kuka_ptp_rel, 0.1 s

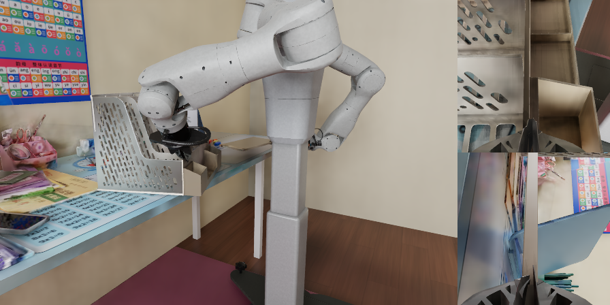R joints 29 56 -83 -88 -91 -23 -68, 152 -248 49, 80 60 0, 0 0 100, 5. L joints 163 -46 -140 -116 -20 -6 -70, 165 323 99, 25 -63 -73, -93 -37 0, 4. Camera -359 982 306, 49 -84 -22, -86 -51 0

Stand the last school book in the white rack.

R: PTP_REL {A1 -4.48, A2 -2.56, A3 3.94, A4 -7.33, A5 1.71, A6 -2.46, A7 4.97}
R: GRIP(0.0)
L: GRIP(0.0)
